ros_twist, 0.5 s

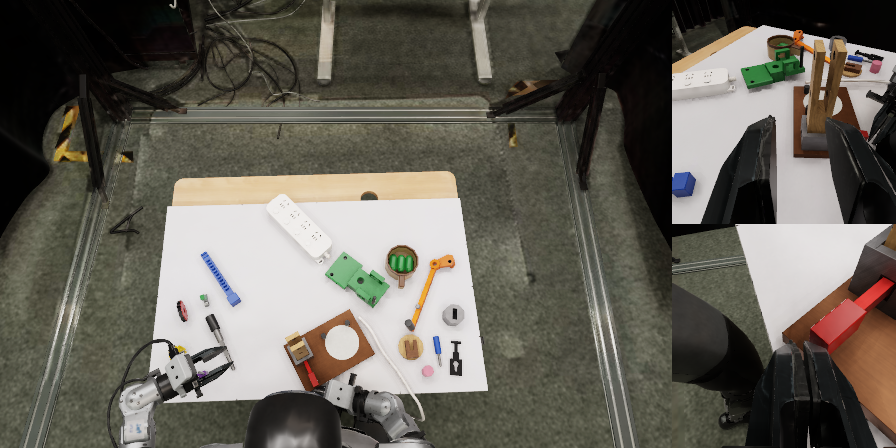R 129 4 46, 24 84 -49, 96 -28 -2, 3. L 189 184 218, 47 -85 -25, -88 -48 0, 27. Camera 65 -42 1196, 38 0 -92, -3 -100 -1

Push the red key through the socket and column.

right_twist: {linear: {x: 0.022, y: 0.008, z: 0.001}, angular: {x: -0.01, y: 0.00, z: 0.01}}
right_gripper: {position: 0.003}
left_twist: {linear: {x: 0.000, y: 0.000, z: 0.000}, angular: {x: 0.00, y: 0.00, z: 0.00}}
left_gripper: {position: 0.026}
